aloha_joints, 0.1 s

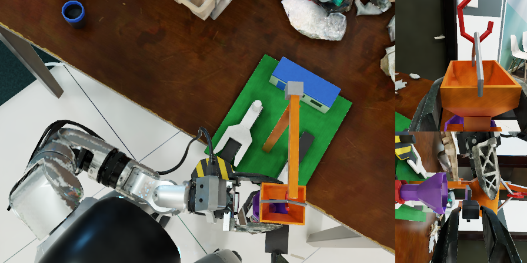R joints -72 -107 133 -15 -50 -15 -79, 159 -165 173, 51 86 0, 0 -1 100, 20. L joints -27 27 -67 -22 -20 -12 24, 217 -102 206, 58 -77 24, -80 -60 0, 60. Camera 82 -61 987, 18 16 -97, 66 -75 0
[-0.469, 0.463, -1.177, -0.377, -0.346, -0.215, 0.416, 0.78, -1.249, -1.859, 2.319, -0.261, -0.879, -0.260, -1.383, 0.26]

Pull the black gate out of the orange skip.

[-0.471, 0.465, -1.173, -0.377, -0.345, -0.206, 0.431, 0.25, -1.251, -1.863, 2.319, -0.263, -0.880, -0.265, -1.371, 0.53]
